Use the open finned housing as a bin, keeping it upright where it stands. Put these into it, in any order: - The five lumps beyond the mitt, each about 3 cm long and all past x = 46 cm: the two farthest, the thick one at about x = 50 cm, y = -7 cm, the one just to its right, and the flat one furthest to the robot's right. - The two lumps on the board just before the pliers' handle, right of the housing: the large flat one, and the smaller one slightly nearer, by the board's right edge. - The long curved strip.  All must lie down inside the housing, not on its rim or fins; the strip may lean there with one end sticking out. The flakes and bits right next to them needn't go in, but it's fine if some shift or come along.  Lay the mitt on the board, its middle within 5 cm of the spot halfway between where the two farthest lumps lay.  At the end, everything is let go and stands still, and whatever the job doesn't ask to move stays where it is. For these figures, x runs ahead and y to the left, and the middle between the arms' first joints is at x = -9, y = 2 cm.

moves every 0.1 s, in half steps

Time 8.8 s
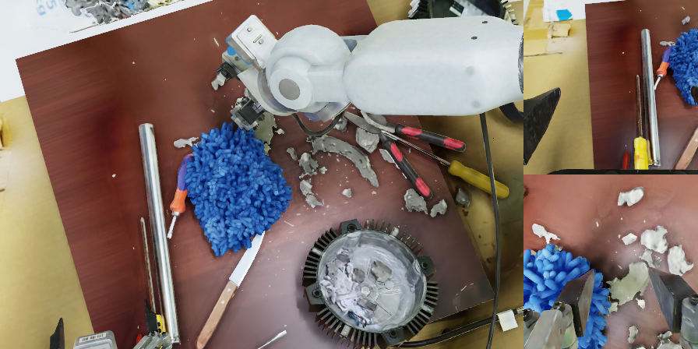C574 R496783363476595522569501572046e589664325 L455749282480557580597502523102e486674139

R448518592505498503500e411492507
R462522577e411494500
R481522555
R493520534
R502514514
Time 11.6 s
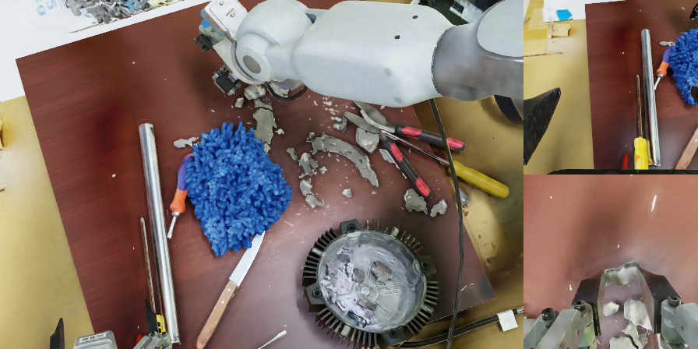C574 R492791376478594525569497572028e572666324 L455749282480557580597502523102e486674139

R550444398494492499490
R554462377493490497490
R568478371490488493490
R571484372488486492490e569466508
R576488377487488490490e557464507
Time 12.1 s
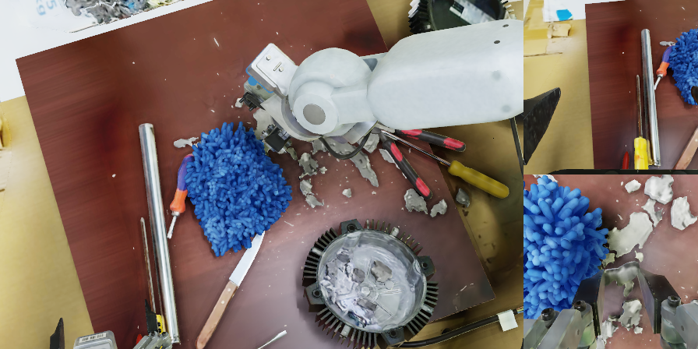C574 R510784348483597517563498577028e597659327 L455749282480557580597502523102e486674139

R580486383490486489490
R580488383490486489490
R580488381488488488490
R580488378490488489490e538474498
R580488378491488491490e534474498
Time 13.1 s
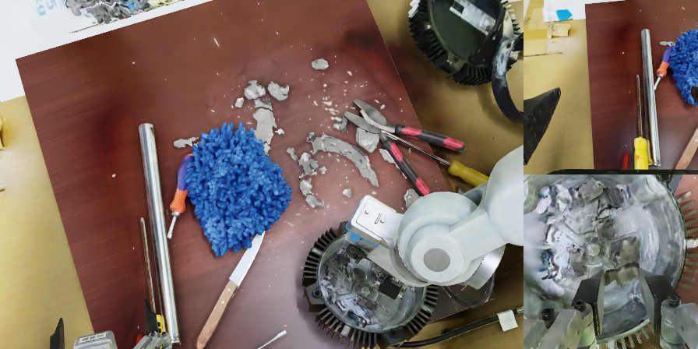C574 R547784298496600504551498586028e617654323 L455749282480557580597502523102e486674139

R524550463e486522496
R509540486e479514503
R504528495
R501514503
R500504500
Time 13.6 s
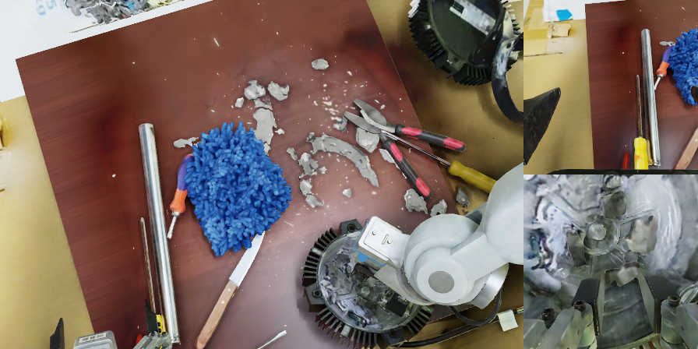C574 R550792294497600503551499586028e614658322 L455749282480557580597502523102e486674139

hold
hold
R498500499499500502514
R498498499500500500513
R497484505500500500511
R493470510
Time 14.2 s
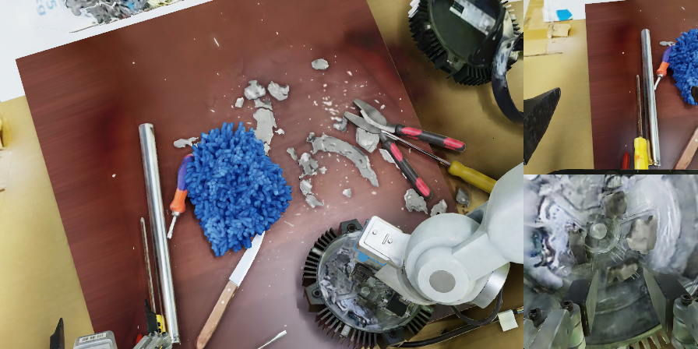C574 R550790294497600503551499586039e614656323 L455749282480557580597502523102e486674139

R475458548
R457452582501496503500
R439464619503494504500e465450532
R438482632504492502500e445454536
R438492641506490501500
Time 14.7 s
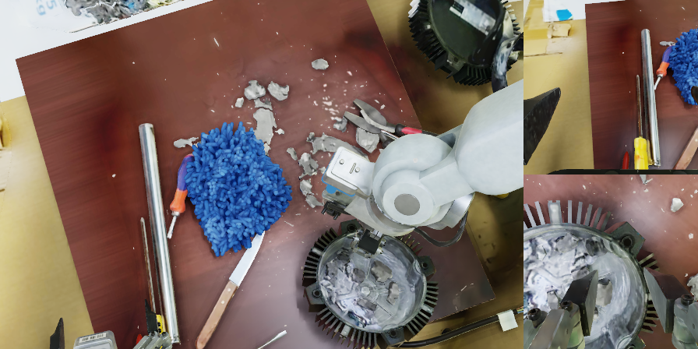C574 R539783315495600502545500589040e608647329 L455749282480557580597502523102e486674139

R442498641504490500500
R441498640504490502500
R437496643504488502500e418472523
R440498642504490500500e407474520
R443498648505490498500
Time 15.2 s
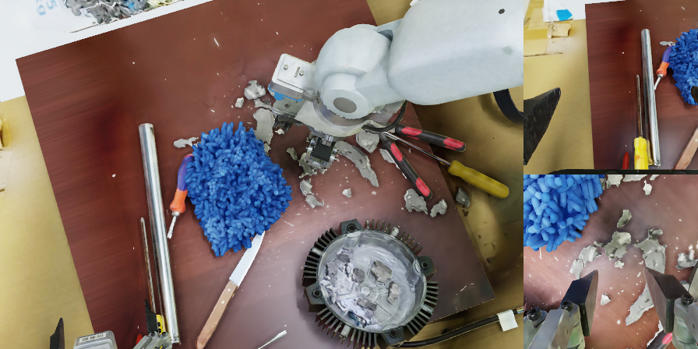C574 R523783346494600501534501594040e589642334 L455749282480557580597502523102e486674139

R451502636504492500500
R454506626504496500500
R464514600
R471520579e423522486
R487522547e444518487
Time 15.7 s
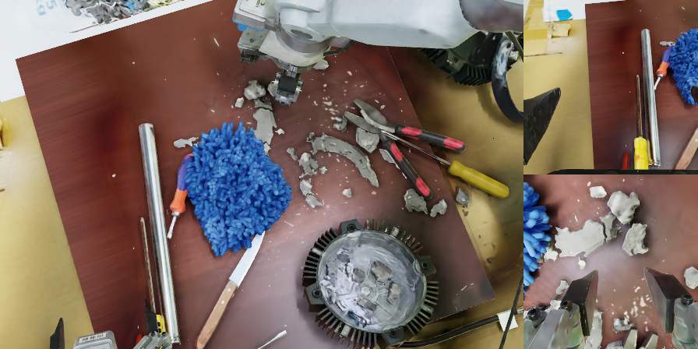C574 R512786370494600502531500595040e570645332 L455749282480557580597502523102e486674139

R497520530
R501512512
R498504504
hold
hold
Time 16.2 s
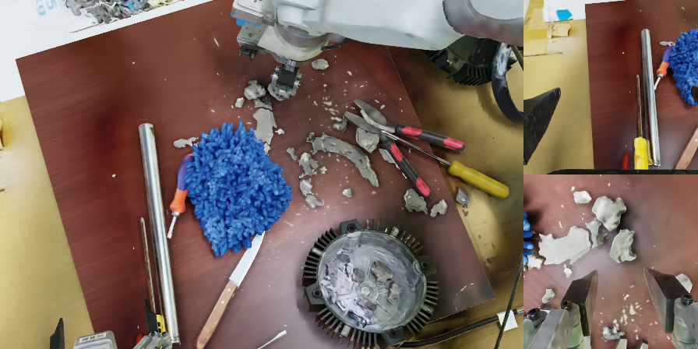C574 R512788372494600503532499595040e566648331 L455749282480557580597502523102e486674139

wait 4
R496512503501494503500
R495524506501490503500
R497536505501490503500
R497540507502488505500
R502536505501492503500
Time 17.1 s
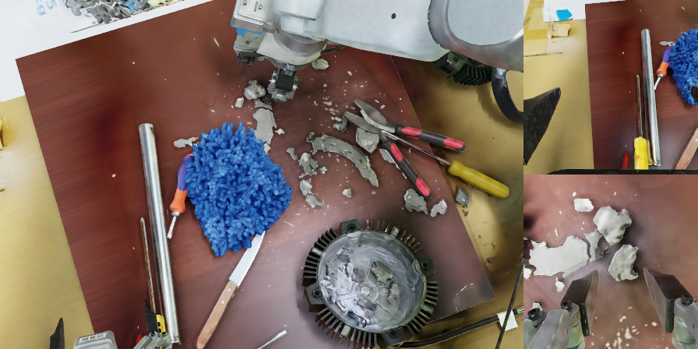C574 R510794373490599503523499597040e563653328 L455749282480557580597502523102e486674139

R503530504
R498518504
R501512503
R504506502500502500460
R502504501500502500460
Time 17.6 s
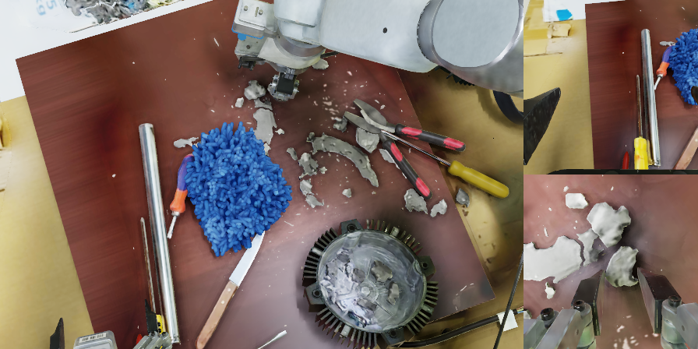C574 R510798374490599503523499597029e561657326 L455749282480557580597502523102e486674139

R500502500500500500471
R500502500500500500476
R500502500500500500476
R501502498500500500476
R502486496
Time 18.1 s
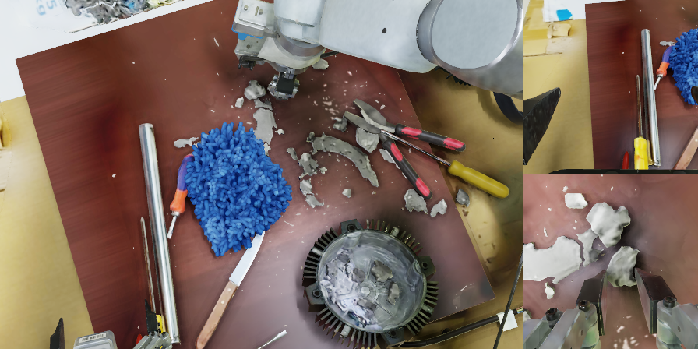C574 R510798374490599503522499597024e562656327 L455749282480557580597502523102e486674139

R503468493
R515444463500504500490
R527430433500508500490
R538446387495518502490
R541464362493526501490
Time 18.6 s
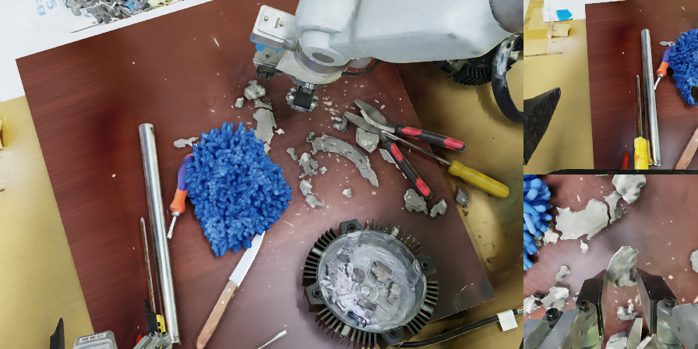C574 R519786361492599506534497594024e579642334 L455749282480557580597502523102e486674139

R548480350492532498490
R547482354494536499490
R548486357496538500490e571500494
R551488354494538499490e565506489
R557488356494536499490
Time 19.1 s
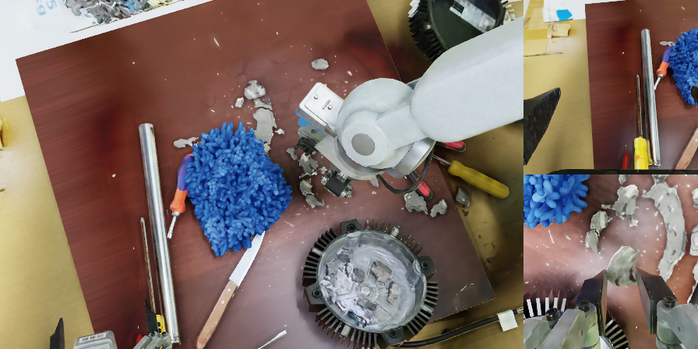C574 R531782332495600507562498579024e597642333 L455749282480557580597502523102e486674139

R558488357494538499490
R555490360494532499490
R551492365496524500490
R547506383496514498490e548548468
R545518395496504498490e540552466
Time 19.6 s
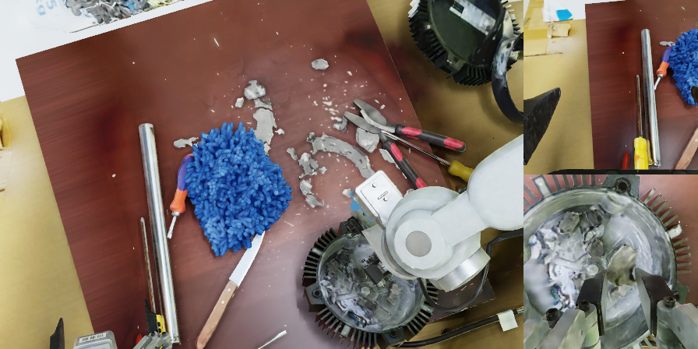C574 R546782299498600506580498560024e611651327 L455749282480557580597502523102e486674139

R528530427
R519538449
R510532478
R507524490
R502512501
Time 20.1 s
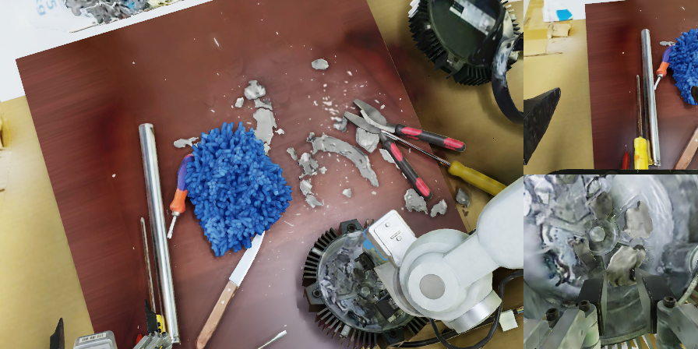C574 R549789291498600505580499560024e612658323 L455749282480557580597502523102e486674139

R503504499
hold
hold
R501500498498500499514
R501498498498500499513
R497482505500500500511
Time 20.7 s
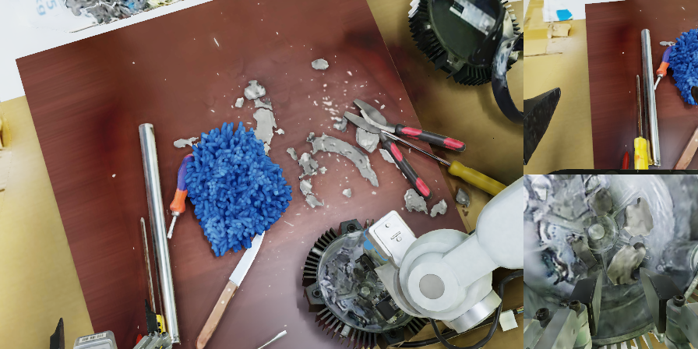C574 R550789290498600505580499560034e612657323 L455749282480557580597502523102e486674139

R493464510
R469456547502506501500
R446454581503512504500
R426470620509522504515e493496506
R422492629510530502515e479518501
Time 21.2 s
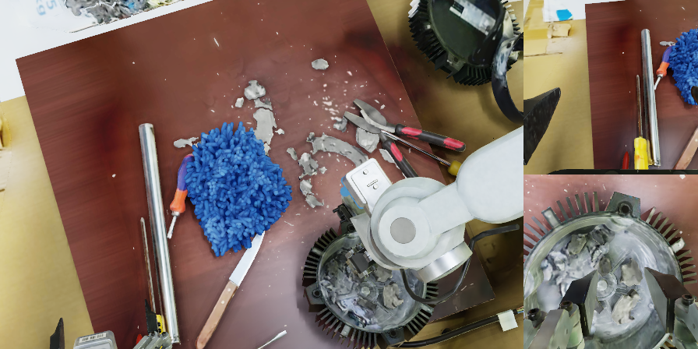C574 R541781304498600507584498554040e612653325 L455749282480557580597502523102e486674139

R420506628509538504510
R421508631512540503500
R424510632514542504500
R423510630514544504500e444546491
R428510630512542503500e440550487
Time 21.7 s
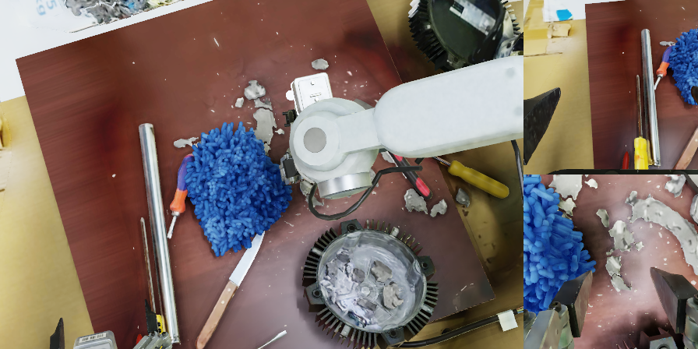C574 R519783338499598518598498518050e597662326 L455749282480557580597502523102e486674139

R426512624509540504500
R431512622508534502500
R437512619506528501500
R452512597504518500500e426528483
R465512583503510499500e436524481
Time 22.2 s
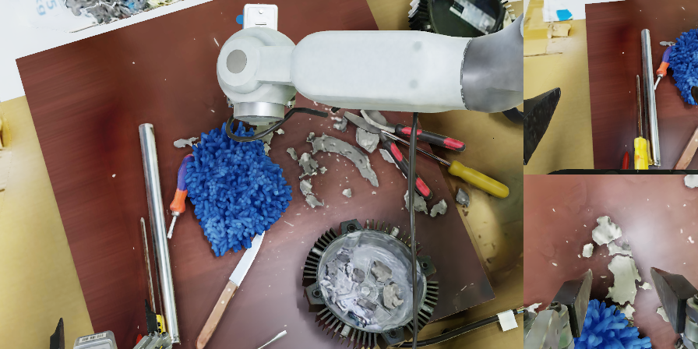C574 R502786365502597524600499496050e578668323 L455749282480557580597502523102e486674139

R482518547
R492516532
R499510515
R500502504
hold
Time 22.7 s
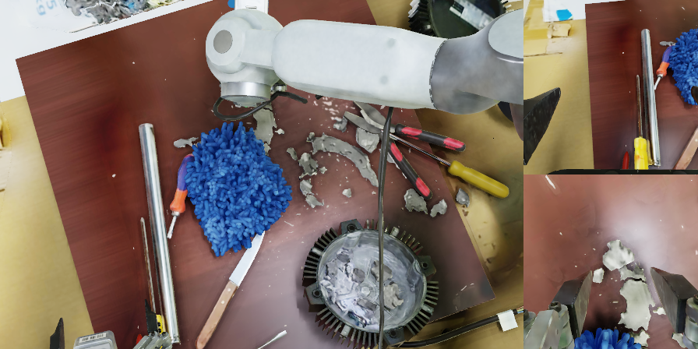C574 R500788370503597524600499494050e571671321 L455749282480557580597502523102e486674139

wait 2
R499512502
R500524504
R503534508
R506538512
R506534510
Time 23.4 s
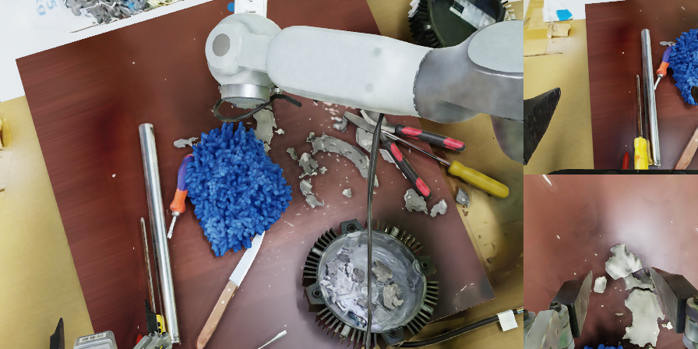C574 R500794372502597524600499494050e567673319 L455749282480557580597502523102e486674139

R507530508
R506520505
R505512503
R504506502500500500460
R500506500500500500460
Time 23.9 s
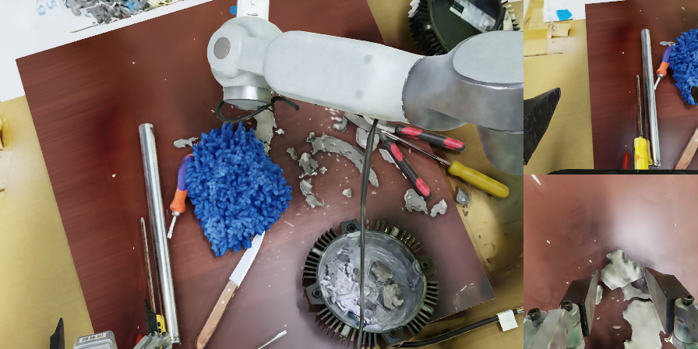C574 R500798373502597524600499494040e564674317 L455749282480557580597502523102e486674139

R500504500500500500460
R500502500500498500467
R500502500500498500467
R500502500500500500467
R504488497
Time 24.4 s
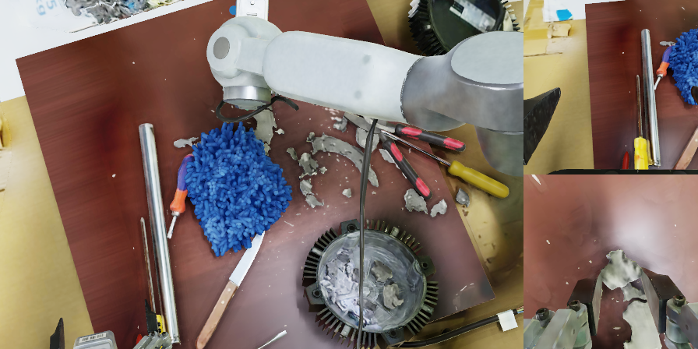C574 R501798373503597524600499494033e565674318 L455749282480557580597502523102e486674139

R505472494
R518446471499496502490
R527428447499492502490
R544440410495478502490
R547456385491466500490e620490504
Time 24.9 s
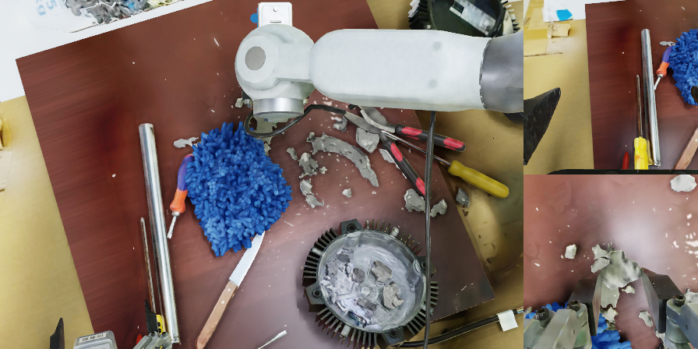C574 R508786364501597523600499500033e583669323 L455749282480557580597502523102e486674139

R562472377488460497490e613496491
R558480373485458499490
R563480380487454498490
R568482379488452497490
R569480378488454497490e580482480
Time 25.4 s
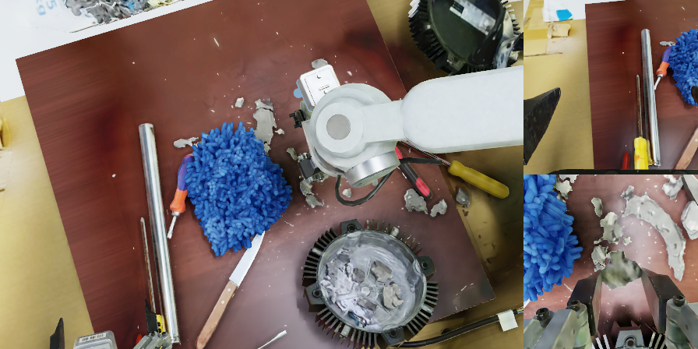C574 R528780333498599512591497542033e610664321 L455749282480557580597502523102e486674139

R568480379488458497490e575484476
R565492380487466498490
R563502386489470499490
R557524403495484497490
R544542421496494498490
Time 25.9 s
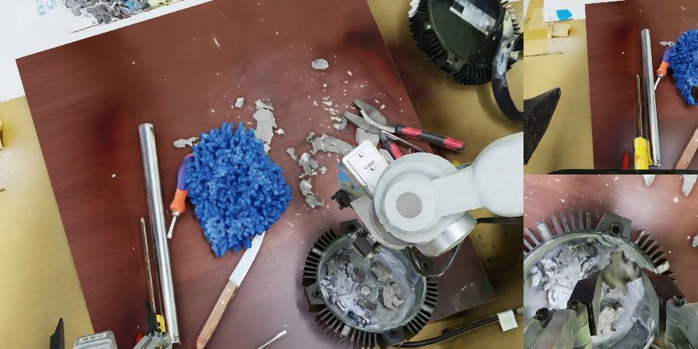C574 R542781308497600506578499563033e623662316 L455749282480557580597502523102e486674139

R528550449
R519552474
R509540491
R504526495
R503512499
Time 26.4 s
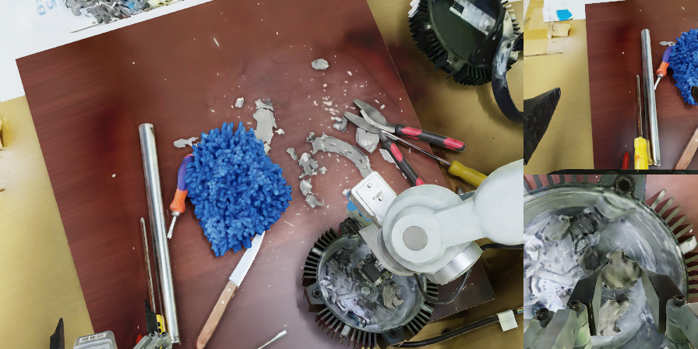C574 R545790303497600504577499563033e623666313 L455749282480557580597502523102e486674139

R502506501
hold
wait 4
R501500498500500500514
R500498500500500500513
R499482502500500500511
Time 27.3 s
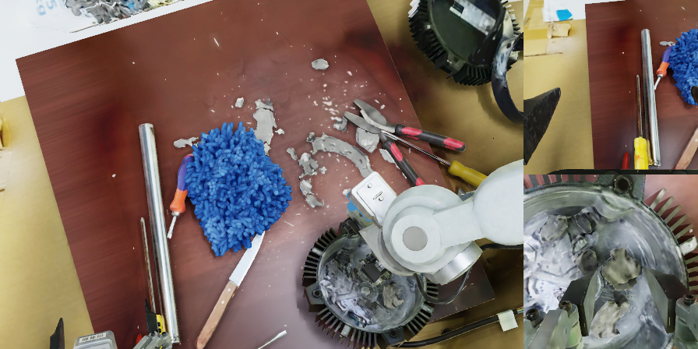C574 R546791303498600504577499563041e622666313 L455749282480557580597502523102e486674139

R499468506
R492454540501496503500
R486446573504490506500
R479460614508480511490
R477482633509470513490e494448531
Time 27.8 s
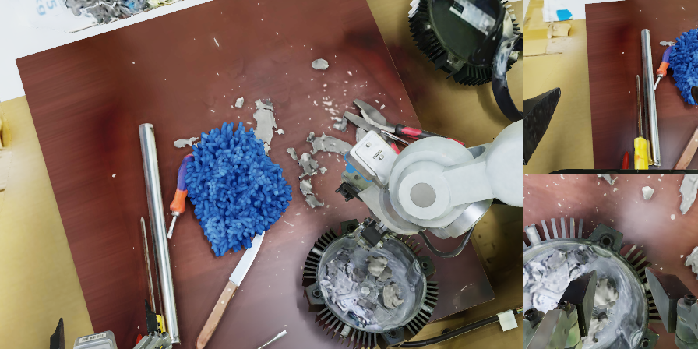C574 R542782314492600505571502571042e625659316 L455749282480557580597502523102e486674139

R484500647511466514492e485448533
R489508650514462513500
R490512643511460514500
R488512643511458514500
R489510650514462513500
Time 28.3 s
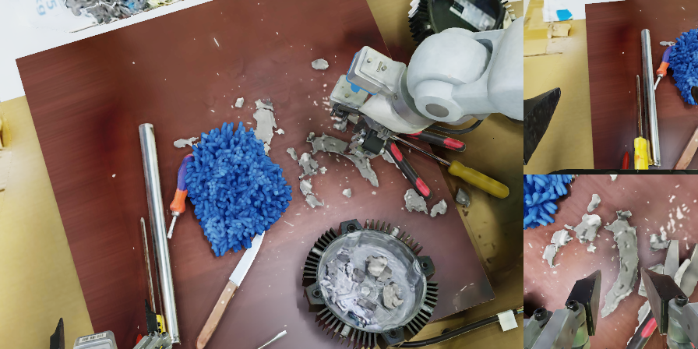C574 R536783348474596507539504592035e620650323 L455749282480557580597502523102e486674139

R489510650512464512500
R492512640510472511500
R497514633510480507500
R499516606505490503500
R497516585
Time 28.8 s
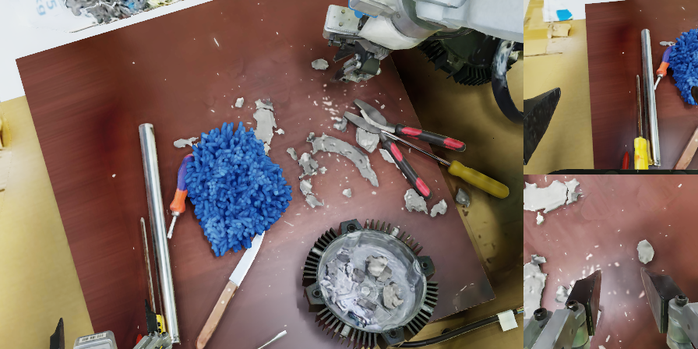C574 R530786380463593505514500599035e602652329 L455749282480557580597502523102e486674139

R500516555
R499514535
R499508515
R499502506
hold
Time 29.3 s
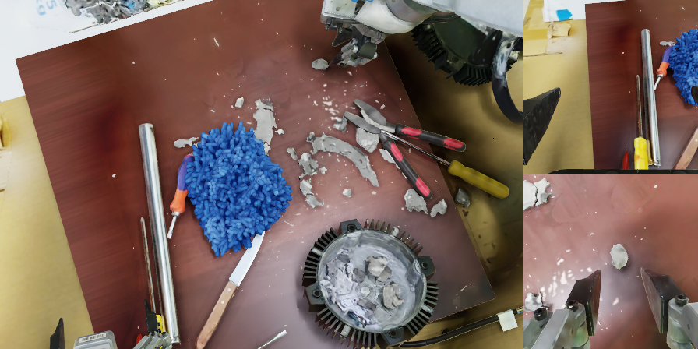C574 R530789386464593506515499599035e595656328 L455749282480557580597502523102e486674139

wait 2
R495510502
R490522502
R487532500
R486536502
R491532505
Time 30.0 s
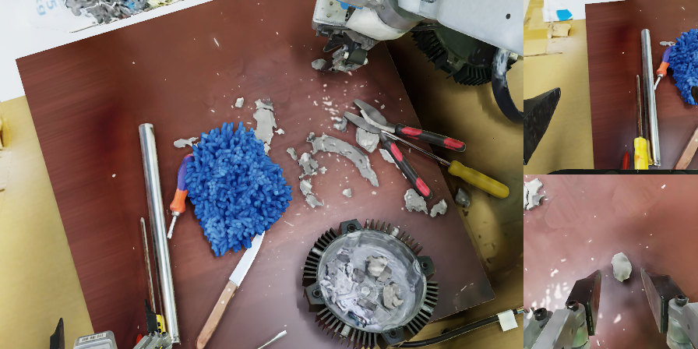C574 R527795386463593506515500599035e590662327 L455749282480557580597502523102e486674139

R494526504
R497516505
R496510503
R497504501502498501465
R500502500500498500465
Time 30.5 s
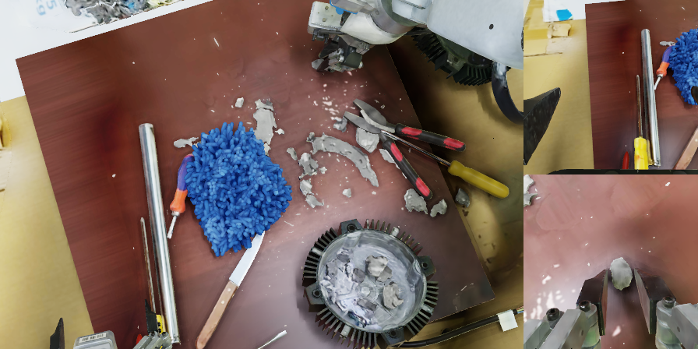C574 R526798386463593506515499599020e585665325 L455749282480557580597502523102e486674139

R502502501500500500476
R502502501501500498484
R500502500501500498484
R500502500500500500484
hold
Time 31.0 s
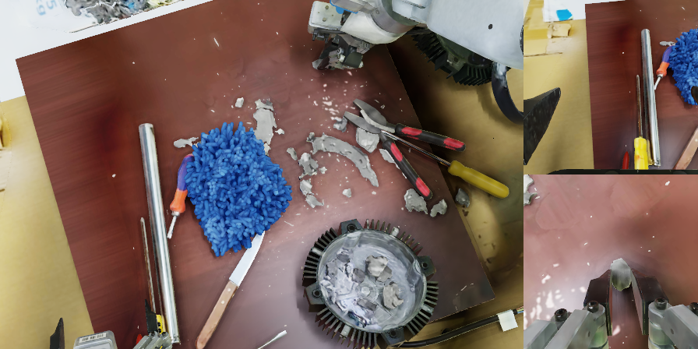C574 R526798386463593506515500599017e587664325 L455749282480557580597502523102e486674139

R502486496
R503468495
R510444465501496498490
R515430434502494496490
R522444389499486493490
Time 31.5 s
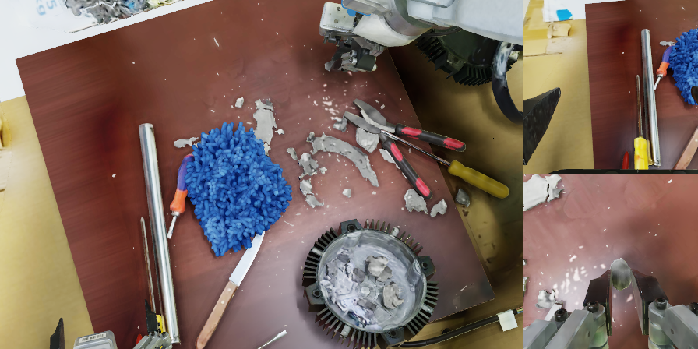C574 R531788379466594507514497599017e600653329 L455749282480557580597502523102e486674139

R520462364499478488490
R528478352499474484490e569466490
R532482356500472482490e557476487
R530484357499472484490
R529484359500470482490
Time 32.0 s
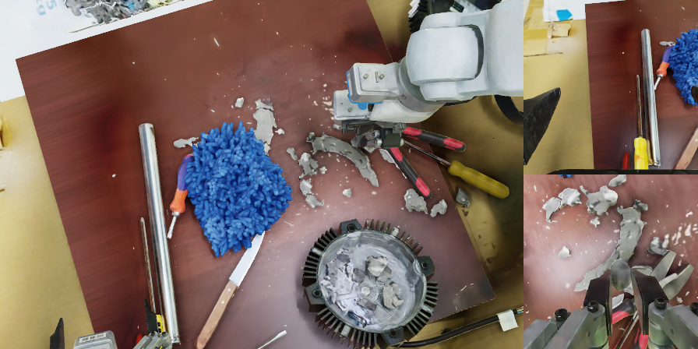C574 R540783345480598502491496600017e615644327 L455749282480557580597502523102e486674139

R535486360500472480490
R535486360500474482490
R536490362498478486490
R535496369499482488490
R532512385499488493490e479502508
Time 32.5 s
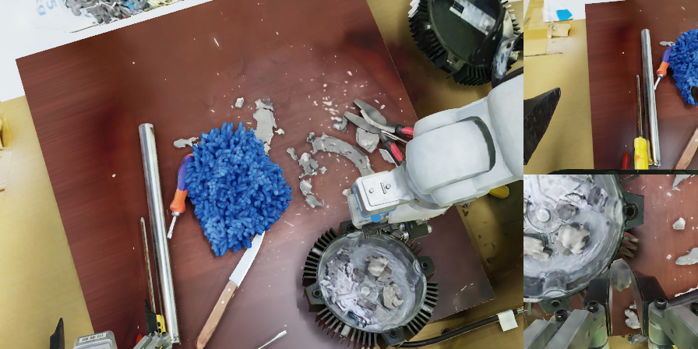C574 R548781316493600501474497597017e617642327 L455749282480557580597502523102e486674139

R528524398497494496490e480514506
R519534436
R513542453
R506536478
R504526491e457500515
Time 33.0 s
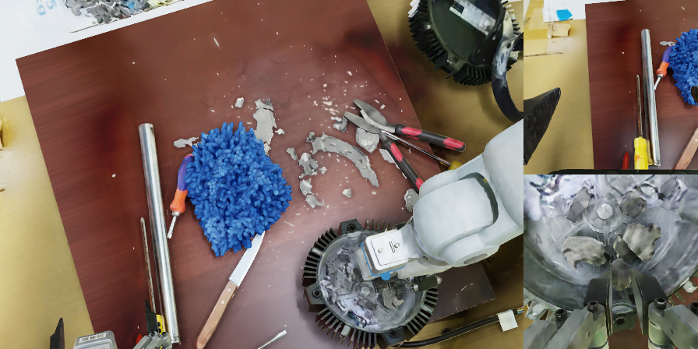C574 R551790300494600499472499596017e612648327 L455749282480557580597502523102e486674139

R502512501e461490517
R505502509
R504500506
hold
hold
R502498501500498500514
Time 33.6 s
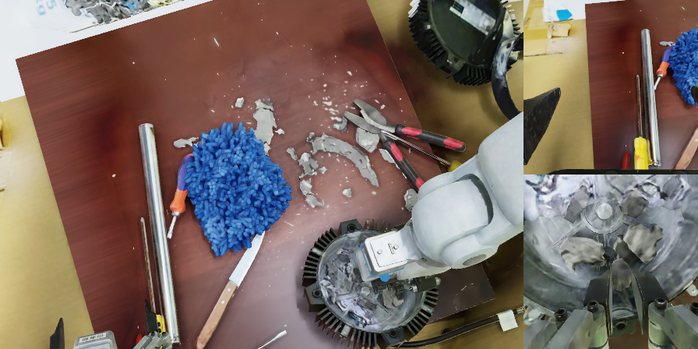C574 R552791301495600499471499596017e608647329 L455749282480557580597502523102e486674139

R502498501500500500513
R500486500500500500510e475474515
R501474503e471460519
R514458522503486499500
R527452537503478499500
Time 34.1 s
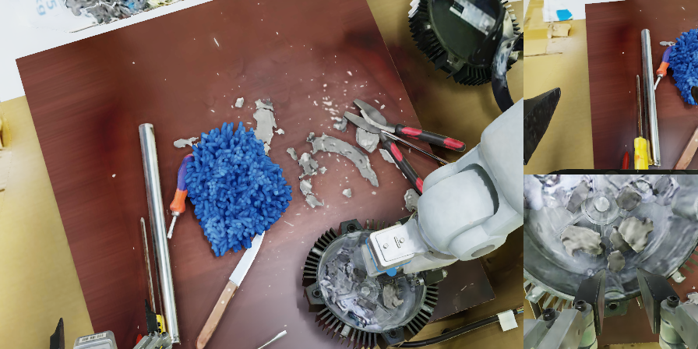C574 R553785303495600500466499594028e604638332 L455749282480557580597502523102e486674139

R546470562501468498500
R561492582501458498500e466424515
R569510592504458495500e461444513
R566518589504462495500
R554522568502476496500
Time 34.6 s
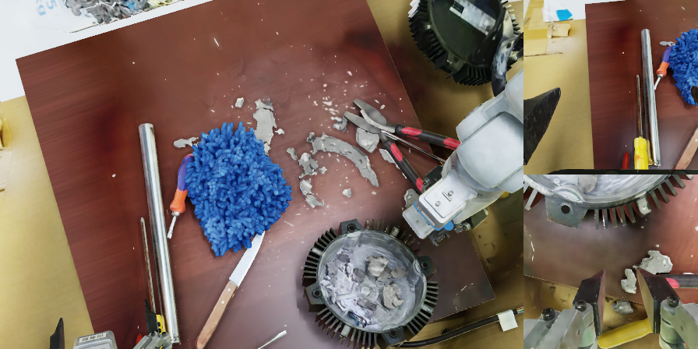C574 R566785320496600498437499577028e599625335 L455749282480557580597502523102e486674139

R542522555502486496500
R524518533501494498500
R516516518
R507510503
R504504500
